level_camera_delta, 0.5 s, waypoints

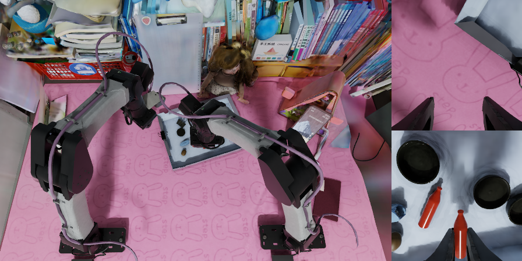R 34 785 264, -1 100 1, 100 1 5, 10. L -182 742 330, 0 100 0, 77 0 -64, 41. Camera 822, 0 93 37, 100 0 0

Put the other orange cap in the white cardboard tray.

R506519500497503499490 L500500500500500500499
